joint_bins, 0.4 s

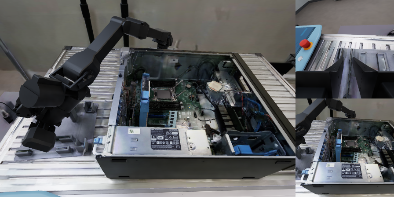R joints 3 154 133 -24 25 38, 668 -42 60, 66 -40 -64, -64 -75 -19, 18. Camera 668 330 471, -57 -34 -75, -56 82 6

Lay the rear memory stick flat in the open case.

128 130 128 129 128 128 69
